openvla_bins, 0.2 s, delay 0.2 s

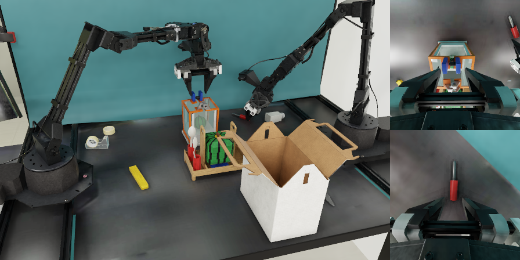R 213 -55 1325, -38 65 66, 56 -41 72, 34. L 10 -134 1167, -1 85 52, 96 -15 25, 48. Camera 627, 0 -87 -49

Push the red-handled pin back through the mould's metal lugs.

128 128 128 128 128 128 146 128 127 128 128 128 128 202
